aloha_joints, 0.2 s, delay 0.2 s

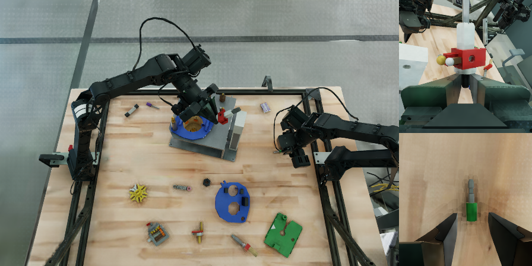R joints -40 63 22 -37 -9 -51, 96 -308 22, 3 27 -96, 98 18 8, 30. L joints 28 117 113 -54 56 -160, 92 -25 279, -60 -65 -46, -79 39 48, 10. Camera -310 19 1023, 43 1 -90, 0 -100 -1
[0.486, 2.044, 1.967, -0.943, 0.985, -2.793, 0.12, -0.701, 1.099, 0.391, -0.641, -0.151, -0.882, 0.37]

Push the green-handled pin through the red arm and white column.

[0.486, 2.044, 1.967, -0.943, 0.985, -2.793, 0.00, -0.705, 1.131, 0.373, -0.595, -0.159, -0.881, 0.36]
